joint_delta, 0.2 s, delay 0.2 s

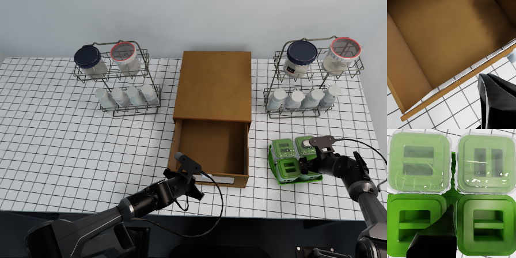R joints -6 83 -41 19 30 -32, 310 -306 82, 40 7 -91, 19 -98 1, 80. L joints -55 72 -38 17 33 -33, 207 104 118, 43 -24 -87, -51 -86 -1, 0. Camera 1 7 915, 44 12 -89, 10 -99 -9

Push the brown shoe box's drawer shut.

R489460490485556515499 L610585428401463676500
